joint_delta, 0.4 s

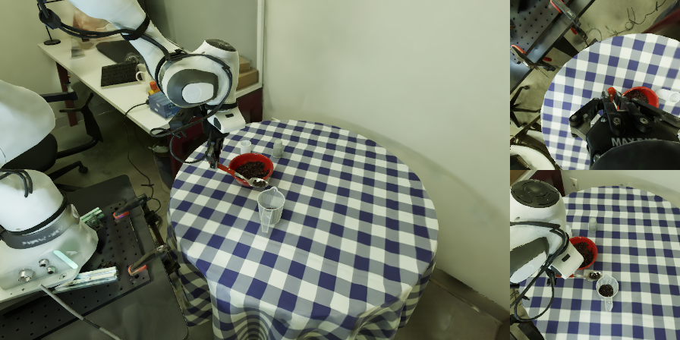R joints -52 7 51 -146 0 144 44, 425 23 166, -12 11 -99, 68 73 0, 18. Camera 194 -562 672, 41 64 -65, 84 -54 0

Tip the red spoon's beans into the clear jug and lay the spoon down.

R485461496469522528494482
